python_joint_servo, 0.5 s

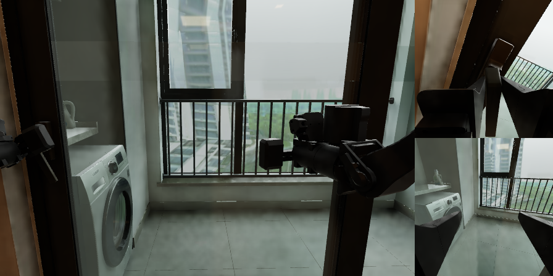R joints 20 85 36 48 5 0, 423 -186 232, 96 26 -3, 26 -96 0, 86. L joints 22 100 49 47 23 -23, 482 448 218, 100 -2 -5, 0 -91 40, 17. Camera -139 6 365, 98 -2 -20, -2 -100 0
right.servo_j([0.353, 1.491, 0.634, 0.832, 0.084, 0.001])
right.gripper.move(0.086)
left.servo_j([0.386, 1.742, 0.861, 0.824, 0.405, -0.395])
left.gripper.move(0.017)

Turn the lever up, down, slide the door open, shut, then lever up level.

left.servo_j([0.398, 1.760, 0.860, 0.863, 0.430, -1.428])
left.gripper.move(0.001)
